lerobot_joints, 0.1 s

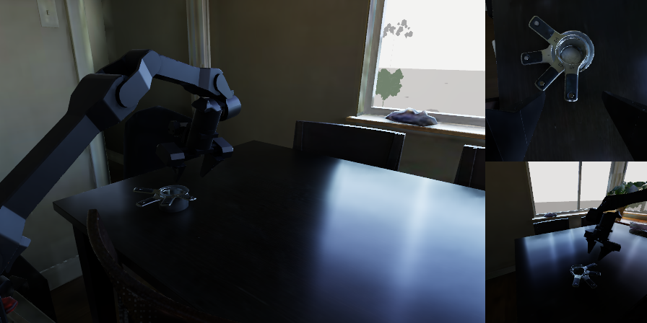R joints 12 145 131 -74 -22 -71, 472 163 115, -5 36 -93, 99 -11 -9, 73. Camera -13 -424 405, 72 62 -32, 65 -76 0
{"j1.pos": 11.8, "j2.pos": 145.1, "j3.pos": 130.9, "j4.pos": -74.1, "j5.pos": -21.6, "j6.pos": -70.7, "grip.pos": 85}

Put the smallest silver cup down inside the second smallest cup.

{"j1.pos": 11.3, "j2.pos": 144.1, "j3.pos": 132.1, "j4.pos": -75.9, "j5.pos": -21.7, "j6.pos": -71.3, "grip.pos": 100}
